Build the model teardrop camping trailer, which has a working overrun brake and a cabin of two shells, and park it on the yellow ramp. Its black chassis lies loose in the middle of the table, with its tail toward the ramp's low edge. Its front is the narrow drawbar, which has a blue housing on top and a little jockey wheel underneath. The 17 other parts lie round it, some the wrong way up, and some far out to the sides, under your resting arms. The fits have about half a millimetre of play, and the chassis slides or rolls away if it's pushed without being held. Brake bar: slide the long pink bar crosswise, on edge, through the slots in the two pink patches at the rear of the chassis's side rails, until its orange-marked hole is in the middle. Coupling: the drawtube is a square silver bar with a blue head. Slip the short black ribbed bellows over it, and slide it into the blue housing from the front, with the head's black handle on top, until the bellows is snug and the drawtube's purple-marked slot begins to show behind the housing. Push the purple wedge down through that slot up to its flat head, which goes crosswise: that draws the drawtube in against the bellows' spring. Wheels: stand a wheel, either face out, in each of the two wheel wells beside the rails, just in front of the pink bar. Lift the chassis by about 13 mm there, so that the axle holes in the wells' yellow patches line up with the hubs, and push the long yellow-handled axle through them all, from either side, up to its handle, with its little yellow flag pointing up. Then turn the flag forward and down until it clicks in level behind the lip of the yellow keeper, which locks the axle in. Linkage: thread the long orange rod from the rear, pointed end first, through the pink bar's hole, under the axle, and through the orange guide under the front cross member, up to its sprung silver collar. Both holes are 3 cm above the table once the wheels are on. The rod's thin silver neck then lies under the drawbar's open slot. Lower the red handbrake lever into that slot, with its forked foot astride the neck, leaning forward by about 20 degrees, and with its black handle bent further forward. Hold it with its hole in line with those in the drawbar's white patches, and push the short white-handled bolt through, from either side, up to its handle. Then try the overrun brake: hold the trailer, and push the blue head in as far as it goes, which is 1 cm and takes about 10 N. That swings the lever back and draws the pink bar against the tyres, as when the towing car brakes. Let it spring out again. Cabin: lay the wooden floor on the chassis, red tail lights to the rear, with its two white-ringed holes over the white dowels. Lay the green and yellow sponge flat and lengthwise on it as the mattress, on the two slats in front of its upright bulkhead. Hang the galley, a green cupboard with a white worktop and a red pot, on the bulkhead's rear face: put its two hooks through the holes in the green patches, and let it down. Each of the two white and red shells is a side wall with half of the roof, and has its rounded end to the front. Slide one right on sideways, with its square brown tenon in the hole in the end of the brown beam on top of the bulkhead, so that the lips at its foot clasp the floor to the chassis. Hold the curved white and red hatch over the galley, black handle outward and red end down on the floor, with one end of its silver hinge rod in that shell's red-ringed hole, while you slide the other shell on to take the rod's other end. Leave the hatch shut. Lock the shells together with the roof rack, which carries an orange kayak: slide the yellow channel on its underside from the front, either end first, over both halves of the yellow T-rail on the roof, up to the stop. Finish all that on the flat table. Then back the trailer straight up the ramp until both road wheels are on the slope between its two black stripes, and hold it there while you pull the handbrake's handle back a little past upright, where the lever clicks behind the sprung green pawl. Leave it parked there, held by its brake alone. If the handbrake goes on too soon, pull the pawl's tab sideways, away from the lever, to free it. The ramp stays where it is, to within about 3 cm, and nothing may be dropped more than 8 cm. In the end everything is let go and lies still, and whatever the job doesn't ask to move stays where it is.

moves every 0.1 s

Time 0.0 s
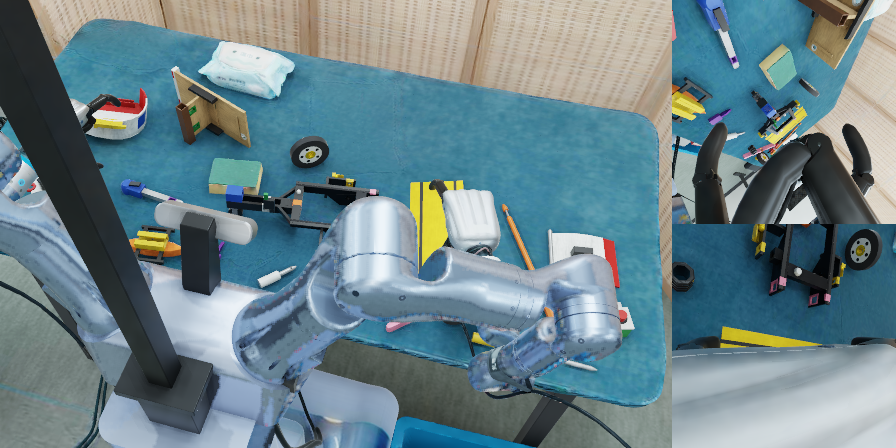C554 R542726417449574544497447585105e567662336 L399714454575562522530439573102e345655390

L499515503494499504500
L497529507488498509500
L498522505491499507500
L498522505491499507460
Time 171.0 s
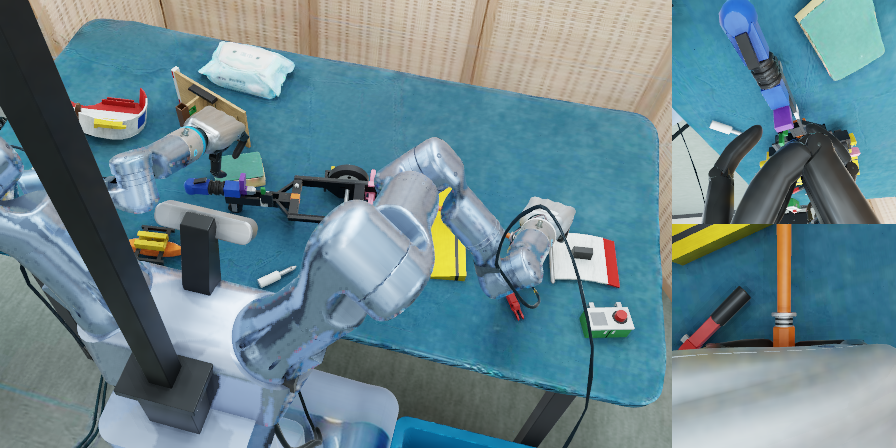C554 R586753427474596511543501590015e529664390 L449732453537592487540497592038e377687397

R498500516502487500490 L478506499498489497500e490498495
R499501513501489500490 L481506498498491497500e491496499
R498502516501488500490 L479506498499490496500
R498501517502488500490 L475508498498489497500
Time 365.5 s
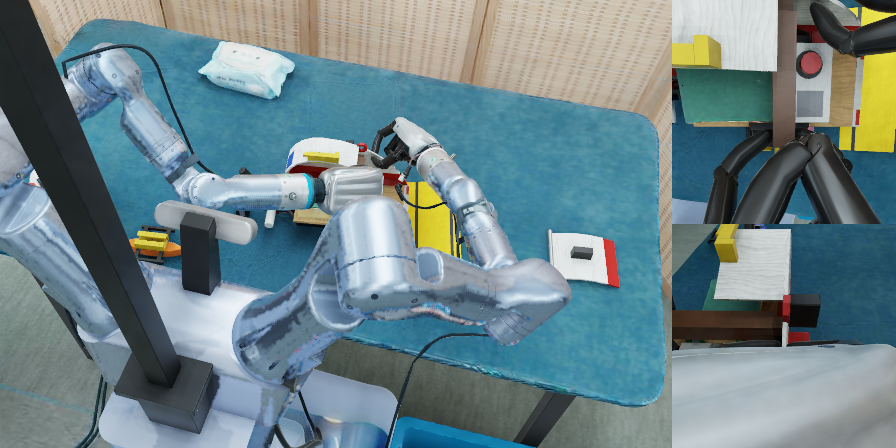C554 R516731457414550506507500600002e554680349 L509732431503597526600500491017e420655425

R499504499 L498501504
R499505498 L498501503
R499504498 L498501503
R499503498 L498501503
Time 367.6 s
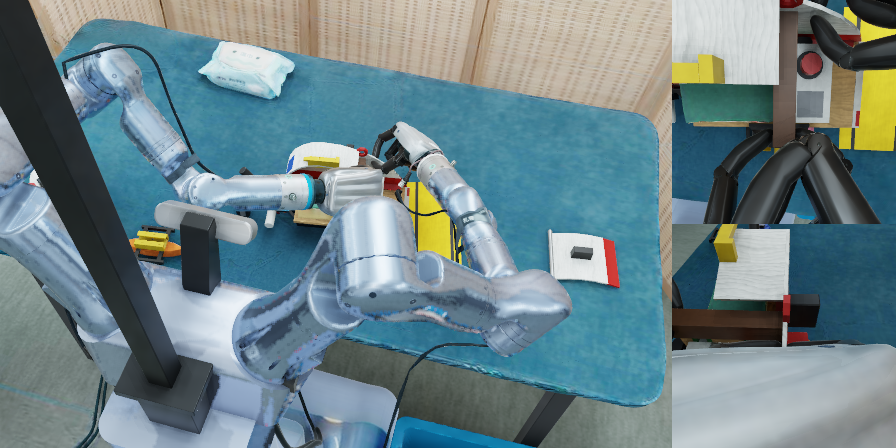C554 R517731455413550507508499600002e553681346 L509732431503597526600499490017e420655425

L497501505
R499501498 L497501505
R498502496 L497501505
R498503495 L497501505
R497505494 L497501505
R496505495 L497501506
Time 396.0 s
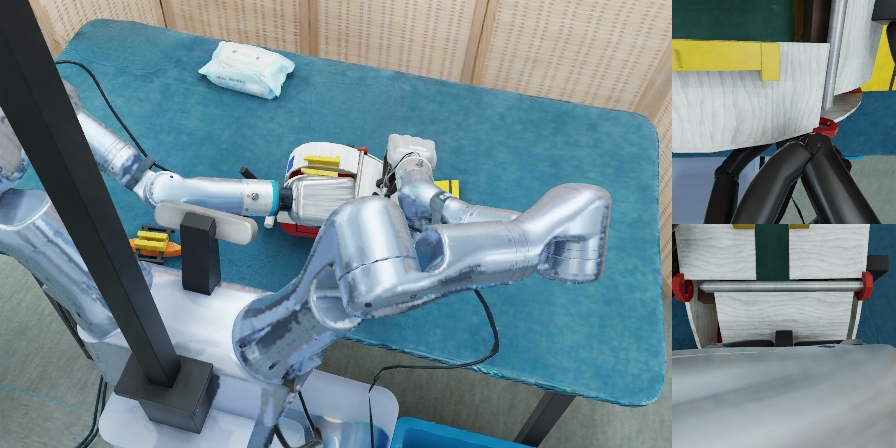C554 R521728440452587507513500599013e567656356 L502732418518598496598482489013e396666423

L500501499500498500490
R500500500 L500501501
R501501500501499500492 L500500502
L500500504
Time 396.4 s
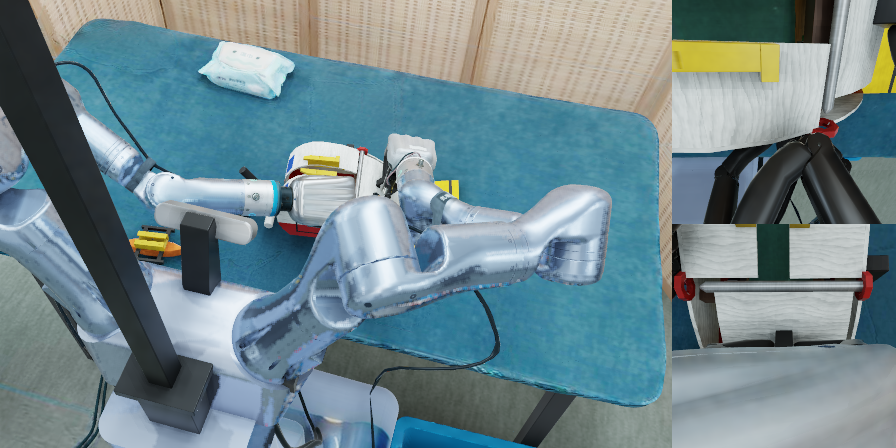C554 R522728440452587507512499599013e567656356 L502732419518598496598482490013e396666423

L501500506
R500500500 L501500507
R500501501 L500500508
L499500509
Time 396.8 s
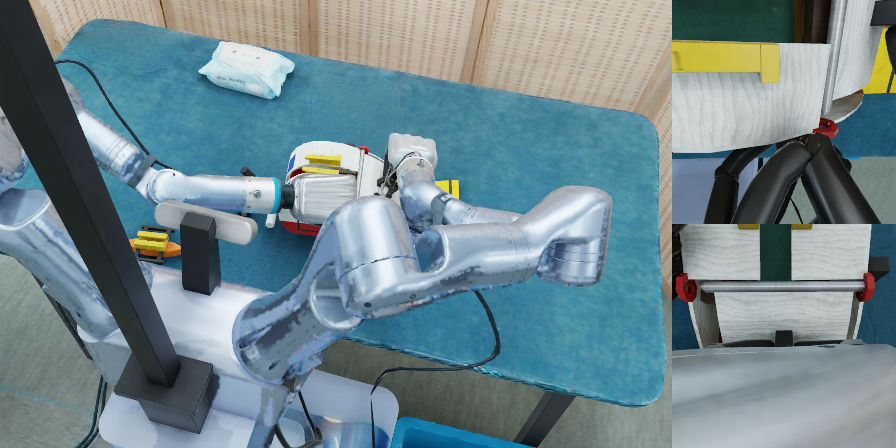C554 R522728440452587507512499599013e567656355 L502732420518598495598482489013e396665423

R500501501 L499500510
L499500509
R500500500 L500500500500500500490
R500500500 L500500500
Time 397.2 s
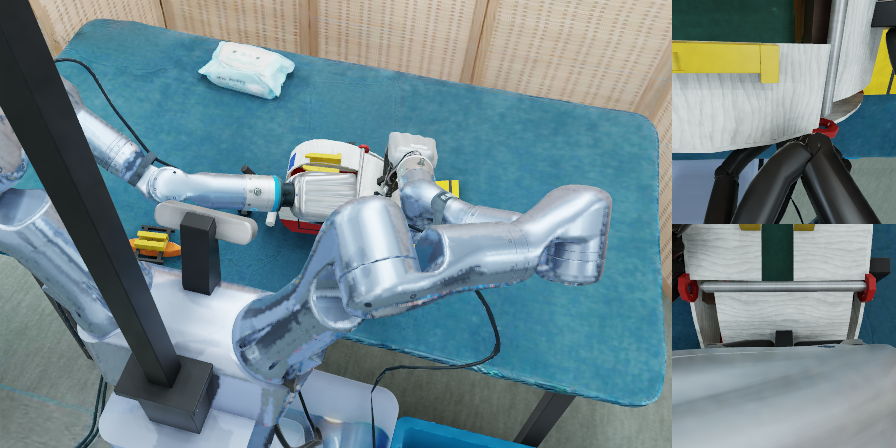C554 R522728441452587507512499599013e567656356 L502732420518598495598482489013e396665423

hold
hold
hold
L500499500501499501490
hold
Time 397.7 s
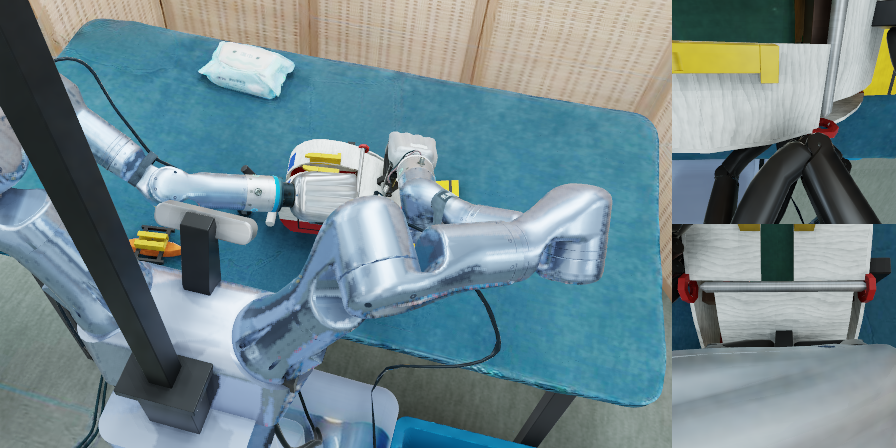C554 R522728441452587507512499599013e567655356 L502732420517598496598483489013e396665424

R500501500 L500499498500498501490
R501501501500499500492 L500499498
L501499498
L501499498
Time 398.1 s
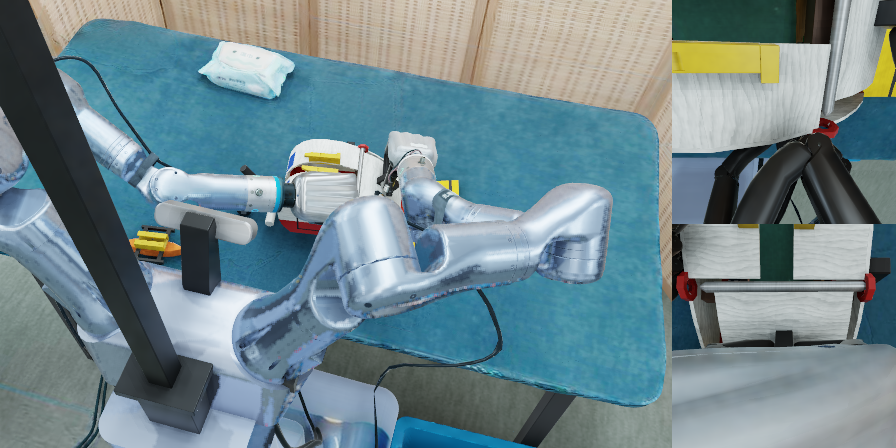C554 R522728441452587507511499599013e567655356 L502732420516599496598483491013e397664424

L501499498
L501499498
L501499498
L501499498
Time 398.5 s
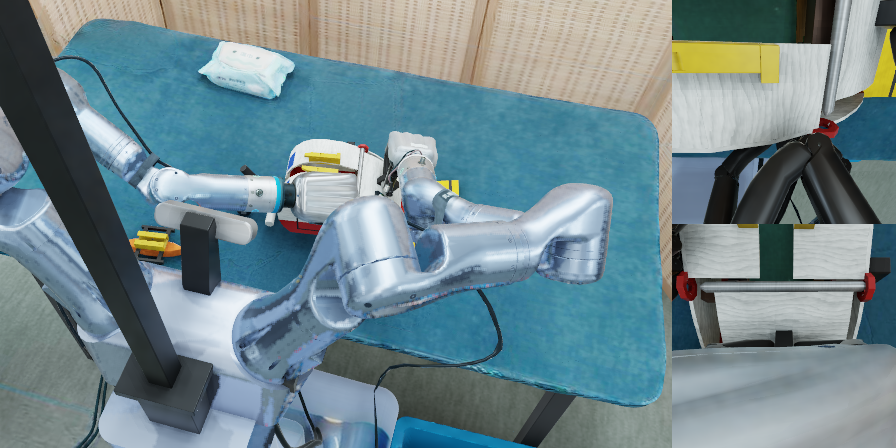C554 R522728441452587507511499599013e567655356 L502732420516599496598484491013e398664424

hold
hold
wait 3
L501500502
L501500504
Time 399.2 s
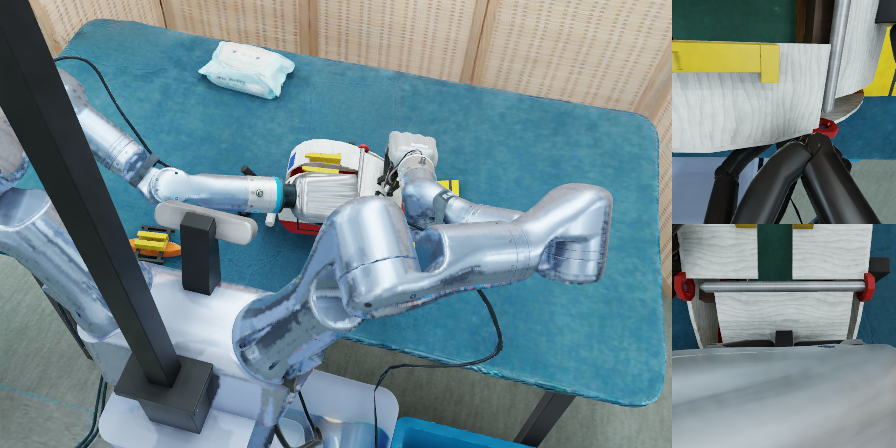C554 R522728441452587507512499599013e567655356 L502732420516599496598483490013e398664424

R500501500 L501500506
R500501501 L500500508
R499500501 L500500510
R499500502 L500500510
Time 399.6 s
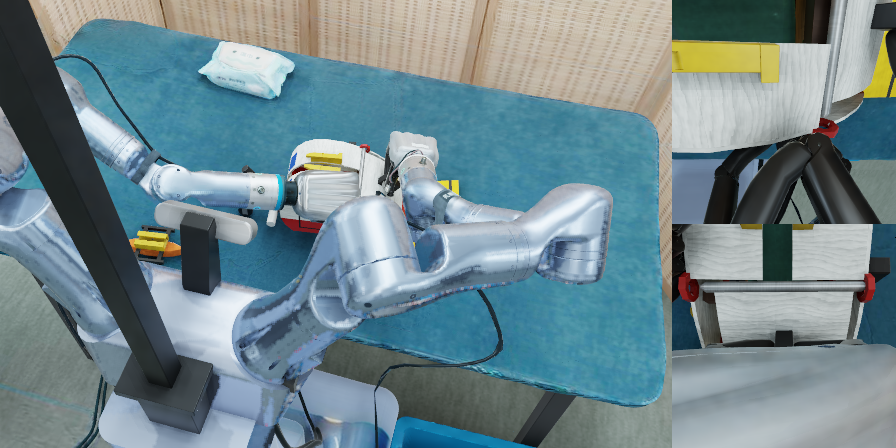C554 R522728441452587507512499599013e567655356 L503731421516599495598483490013e398664424

R499500502 L499500510
R499500502 L499500511
R499500501 L499500510
R500500500 L500500500500500500490
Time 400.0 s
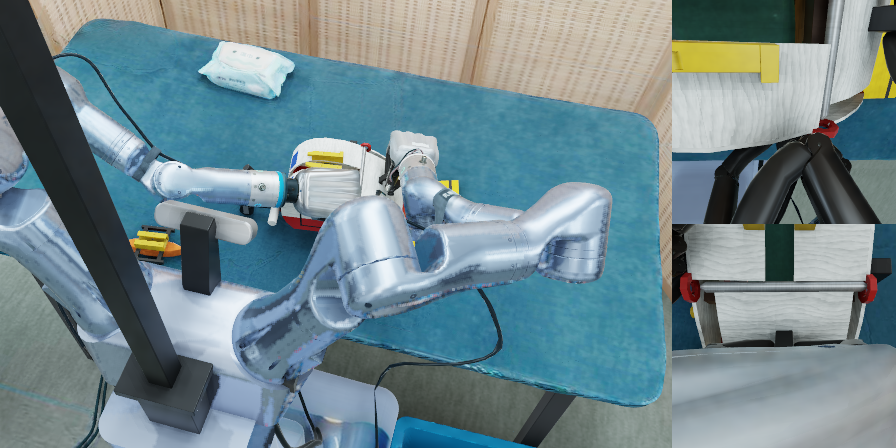C554 R523728442452587507512499599013e567655356 L503731422516599495598483489013e397664424

L500500500
hold
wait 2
R500500501 L500500501500499501490
R501500502 L500500500
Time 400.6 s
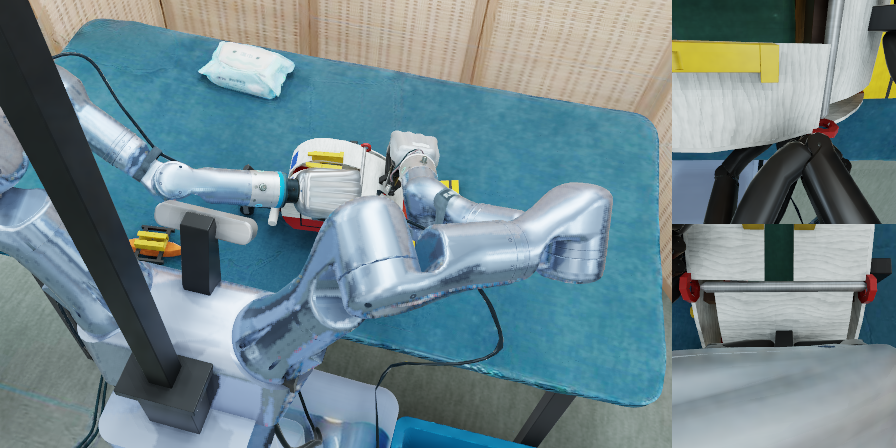C554 R523728442452587507512499599013e567655356 L504731422516599495598484490013e398663424

R501500502 L499500499500498502490
R501499502 L499500498501497502490
R501499502
hold
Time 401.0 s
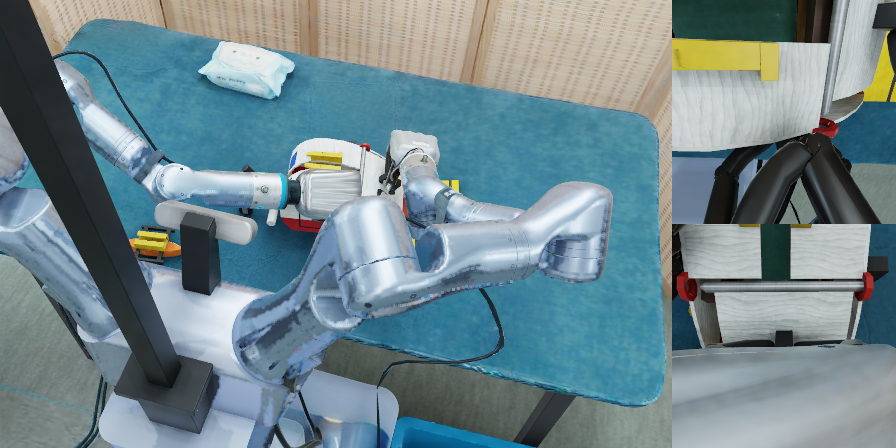C554 R523728442451587507511499599013e567655356 L503731421515599496599485492013e400662425

hold
hold
L500501501
L500501502
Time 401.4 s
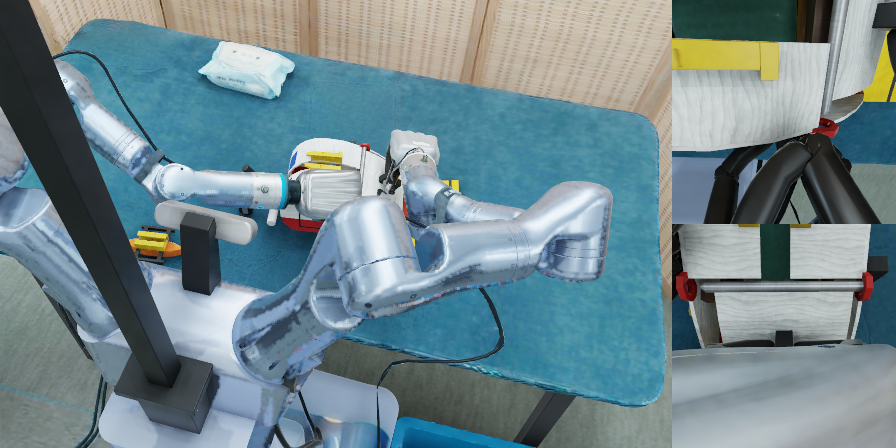C554 R523728442451587507511499599013e567655356 L503731421515599496599485492013e400662425

L501501504
L500500505
L500500506
L500500506
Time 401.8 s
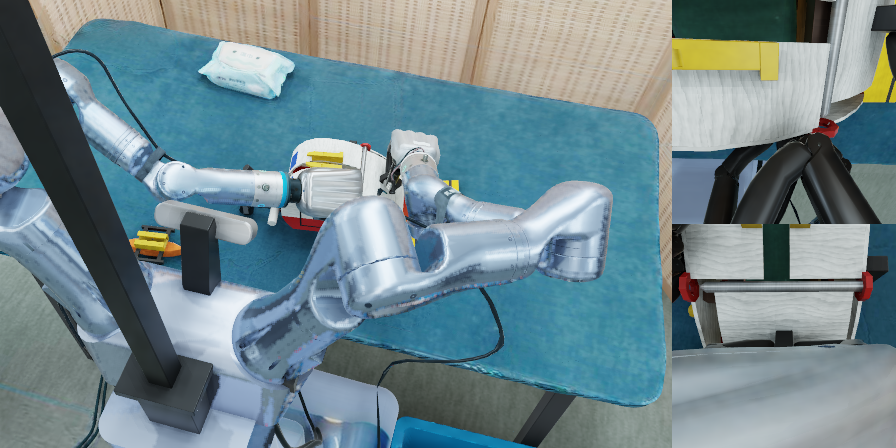C554 R523728443452587507512499599013e567655356 L504731422514599496599485492013e400662425

L500501505
L499501503
L499500503
L499500503
L499500503
L499500503
L499500502
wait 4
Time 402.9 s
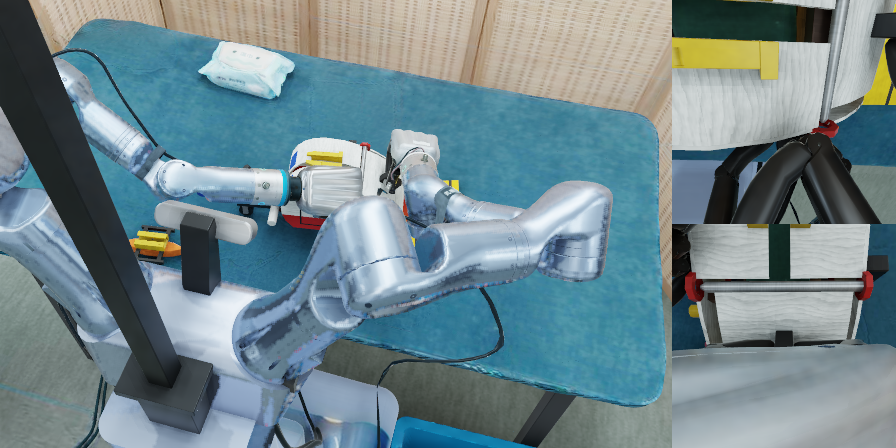C554 R523728443452587507511499599013e567655356 L504731423514599496599485492013e400662425

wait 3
L500501499499500499490
hold
hold
L501501500
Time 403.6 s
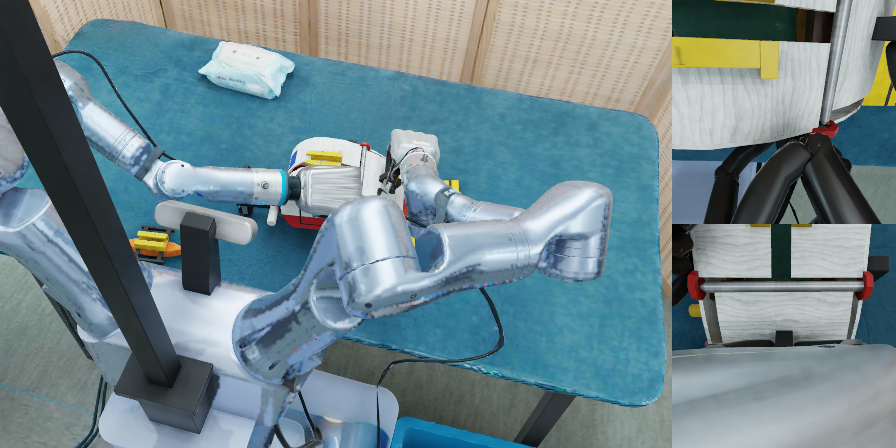C554 R523728443452587507511499599013e567655356 L504731423515599496599485493013e399662425

L501501501
L501501503
L500501504
R501501500 L500501505
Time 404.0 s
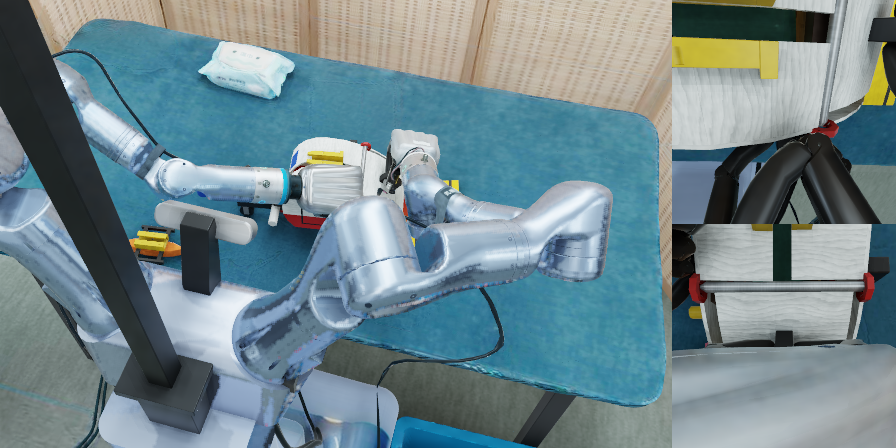C554 R523728443452587507512499599013e567655356 L504731424515599495598484492013e399662425

L499501506
R500500500 L500500500
L500500500
hold
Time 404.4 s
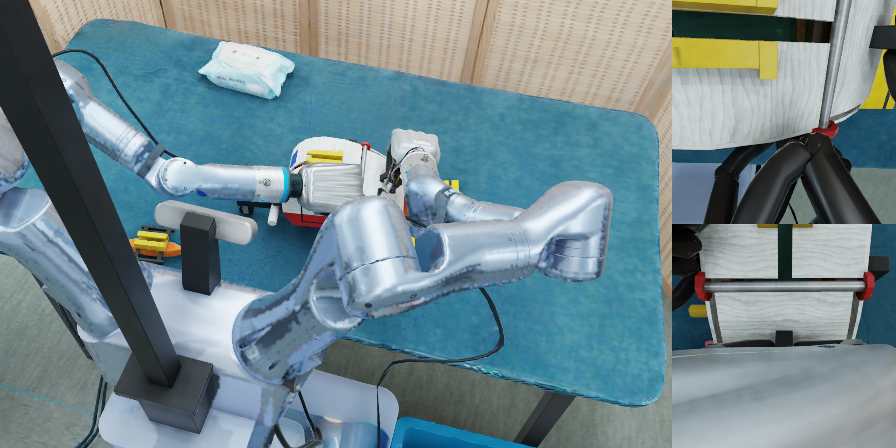C554 R523728443452587507511498599013e567655356 L504731425515599496599485493013e400662425

L501500498
L501500498
R500501500500500502491 L501500498
R500501501500500503491 L501500498
R500501501501500502514
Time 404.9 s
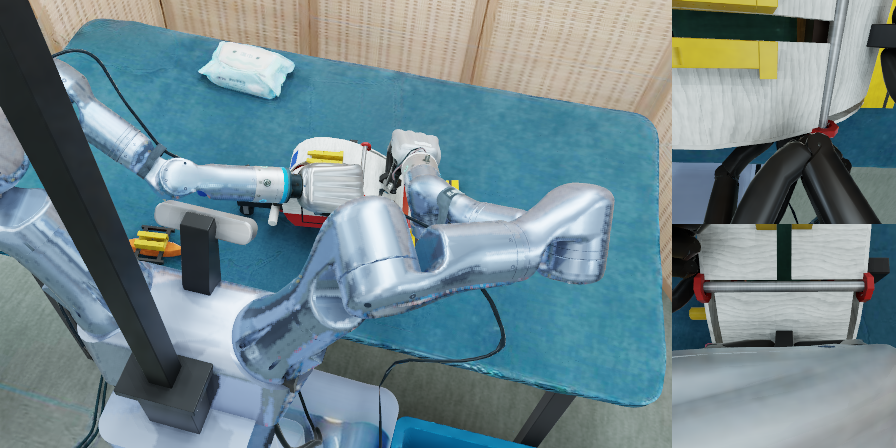C554 R523728443450586507512499599013e567655355 L504731425515599495599485493013e400662425

R500500501501500501514
R500500500500500500511
hold
hold
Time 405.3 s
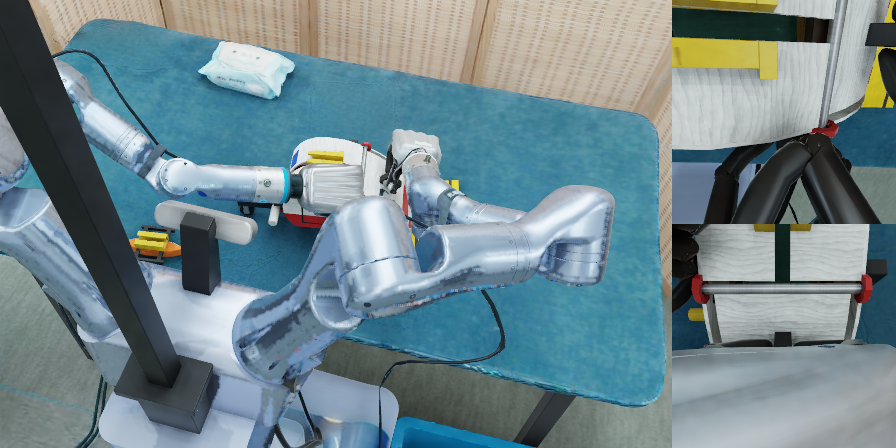C554 R523728443449586507512498599016e567655355 L504731424515599495599484492013e400662425

hold
R503495499
R506489499
R510480499
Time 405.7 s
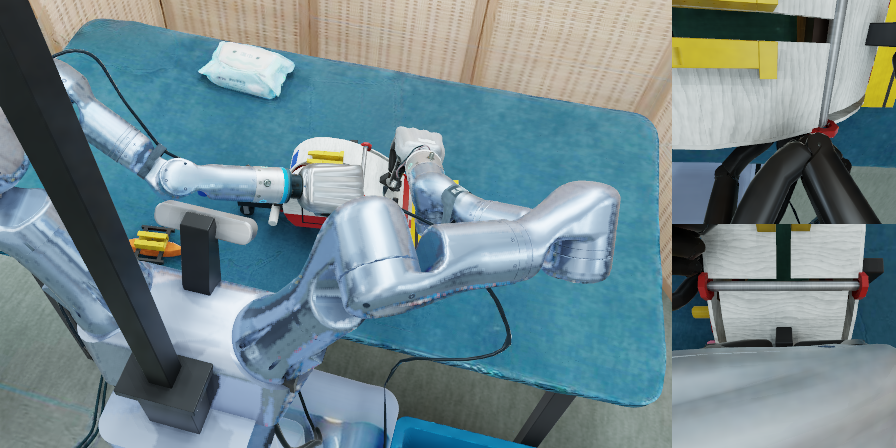C554 R525725443450586507512499599016e568652355 L504731424515599495598484493013e400662425

R511474499
R507479515497498500540
R501488530494496500540
R498492524496497499523
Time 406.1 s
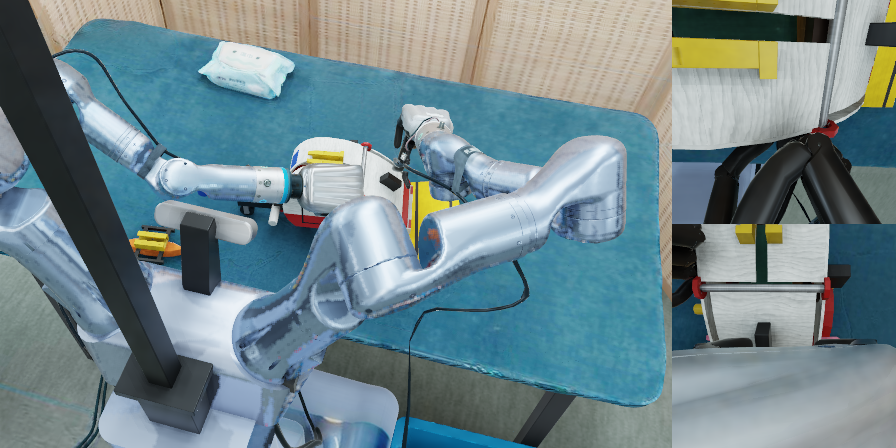C554 R527718449450586502509503600051e567640362 L504731424515599495598484493013e400662425

R497495523493496499506
R496498530490494499500
R497493526494496500500
R490498515492496500500
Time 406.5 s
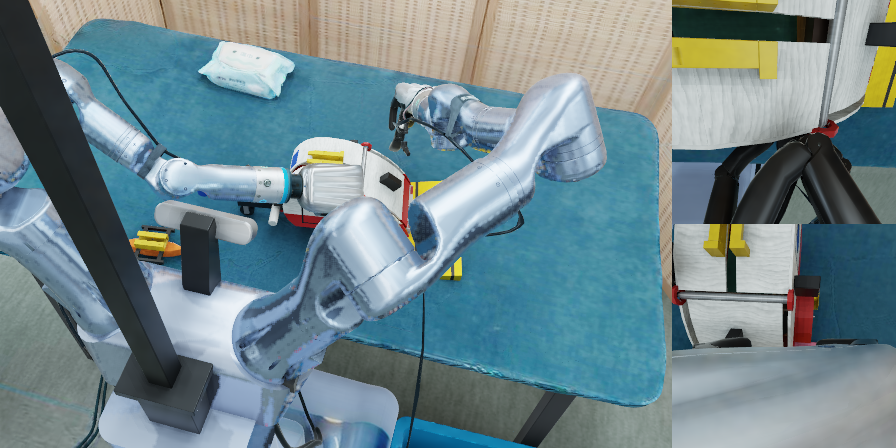C554 R525718458451586489503515599052e559629374 L504731424515599495598484493013e400662425

R487504511487494499500
R481503505488492499500
R481504495490493499500
R489505493494496499500
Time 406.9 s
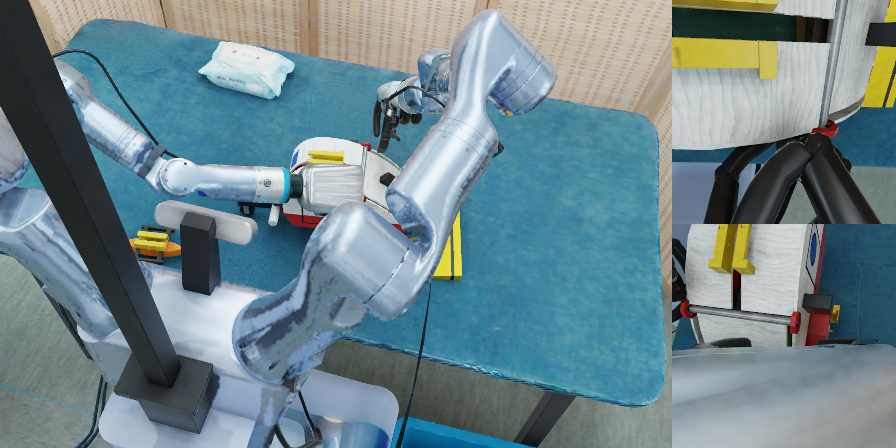C554 R519720458454584471494530595053e545618386 L504731424515599495598484493013e400662425

R491504494496498499500
R492506492495498500500
R489506491495497500500
R493504495497498500500
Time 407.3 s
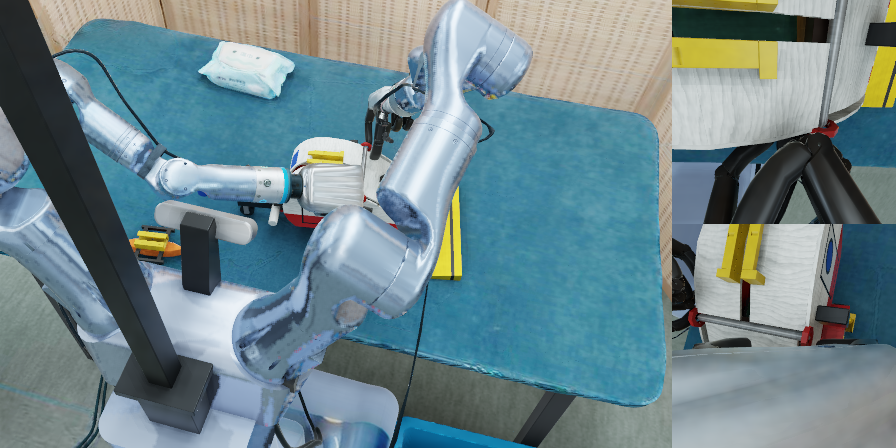C554 R516722455456582464491536593053e539615389 L504731424515599495598484493013e400662425

R497505497
R499506498
R500506498
R500506498
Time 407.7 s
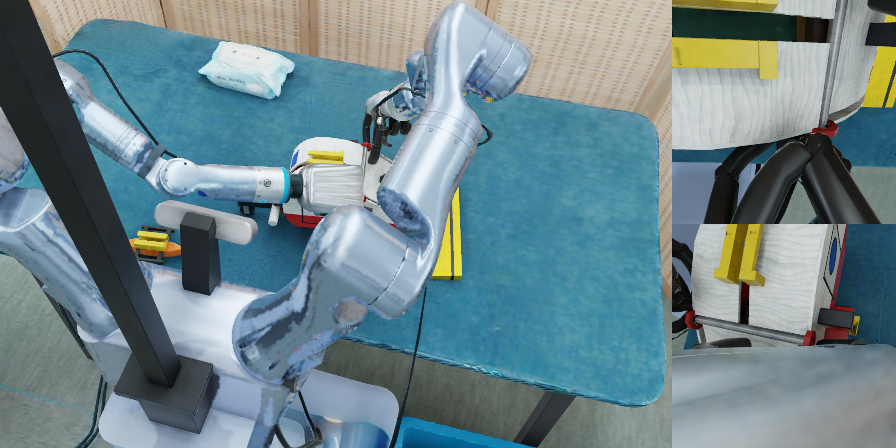C554 R515724454456582464491536593053e539617389 L504731424515599495598484493013e400662425

R500507498
R500508498
R500504499
hold
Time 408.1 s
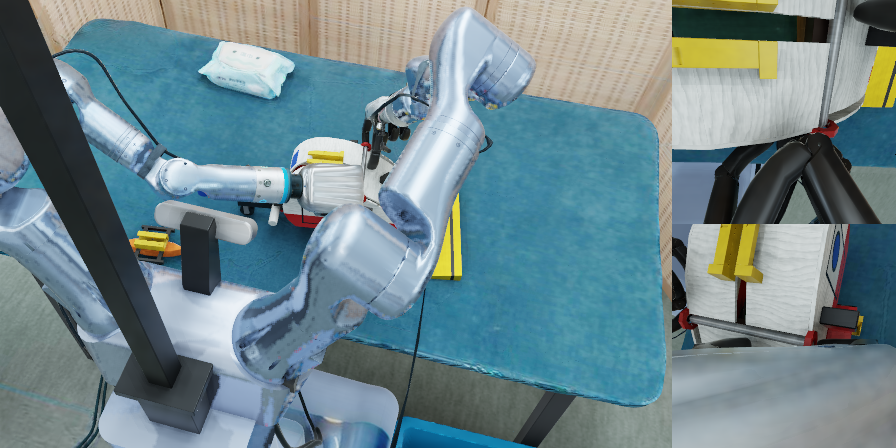C554 R515726454456582463491536593053e541619389 L504731424515599495598484493013e400662425

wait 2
L500501500
hold
L499501502
L499501505
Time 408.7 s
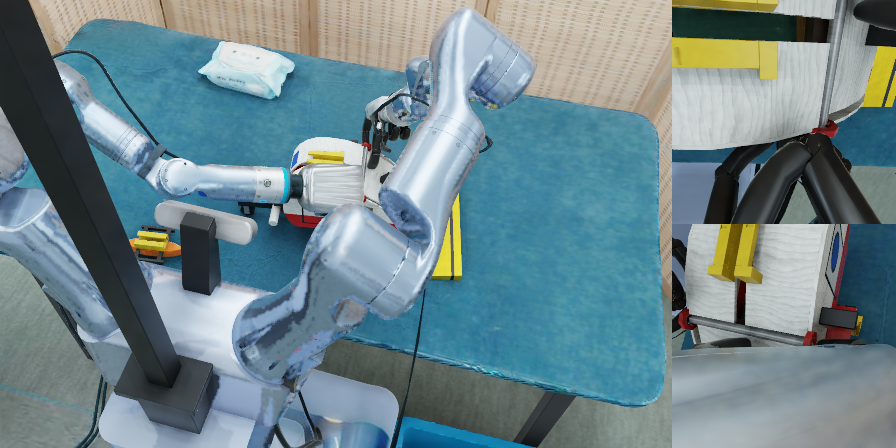C554 R515726454456582464491536593053e541619389 L505731424516599495598484492013e400663425

R500501499 L499501507
R500501498 L498501509
R499501496 L498501511
R499500496 L497501513
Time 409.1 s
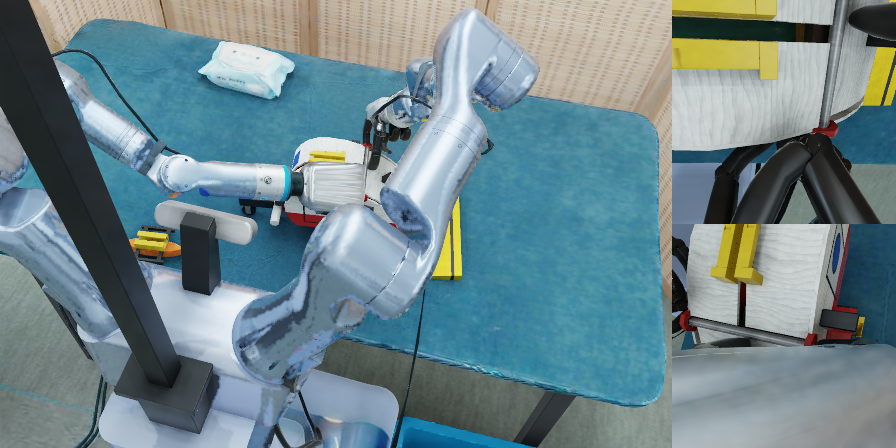C554 R515726453456582464491536593053e542619388 L505731425516599494598484491013e399662425

R499501496 L497502514
R499501496 L496502515
R499501497 L496502513
R500500500 L500500500500500500490
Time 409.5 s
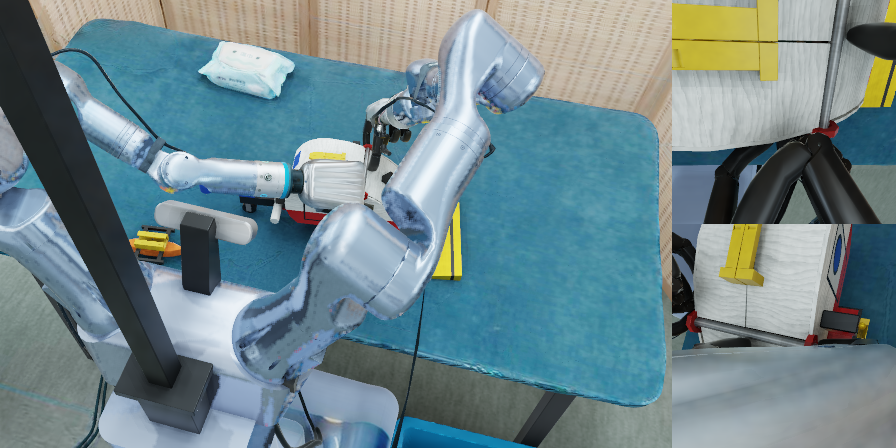C554 R515726453456582464491536593054e543619388 L505731426516599494598484491013e398662425

L500500500
hold
hold
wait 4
L500500500500500500515
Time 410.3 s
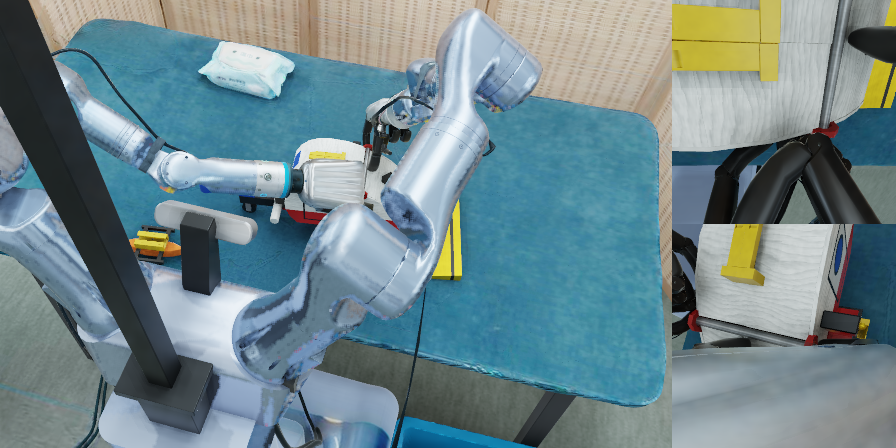C554 R515726453456582464491536593054e542619388 L505731426516599494598484491013e398662425

L500500500500500500515
L500500500500500500511
hold
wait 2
L499496500
